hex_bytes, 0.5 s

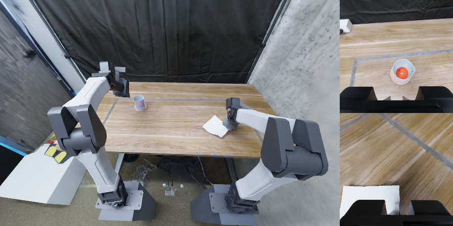R 366 593 417, 47 78 41, 67 -2 -74, 7. L -269 452 557, 11 69 71, 99 -1 -14, 24. Camera 636, 0 73 68, 100 0 0

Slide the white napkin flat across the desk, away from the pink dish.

7A6A208AE8038037FAFFF800800800800800800AC3
